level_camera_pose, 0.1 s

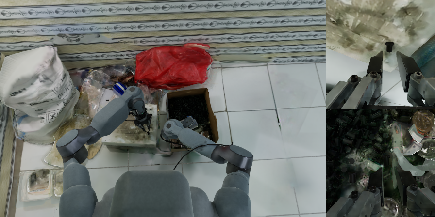R 165 1511 396, 37 90 21, 49 0 -87, 18. L -82 1416 369, 16 94 -30, 88 0 48, 19. Camera 1552, 0 94 33, 100 0 0
R541878349537590521549500413018 L479854342516594470588500548019

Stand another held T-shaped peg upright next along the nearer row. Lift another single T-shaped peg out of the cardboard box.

R542879350537590521549500413018 L480855342516594470588500548018
